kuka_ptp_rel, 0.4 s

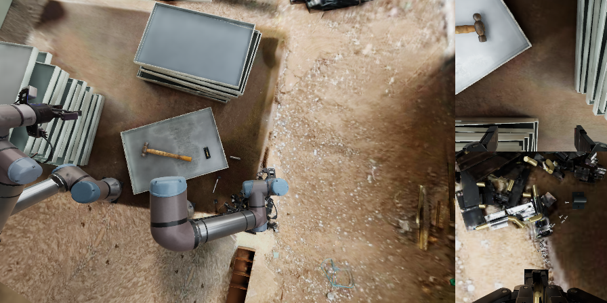R joints 20 -76 112 -125 -90 -52, 303 -683 86, 0 0 -100, 30 95 0, 11. L joints 71 -125 112 -102 -82 -15, 376 295 410, 45 -1 -89, 2 100 0, 88. Camera 283 -453 1211, 13 4 -99, 28 -96 0

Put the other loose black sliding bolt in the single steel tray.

R: PTP_REL {A1 0.02, A2 0.15, A3 -0.09, A4 -0.07, A5 0.00, A6 0.02}
R: GRIP(0.2)
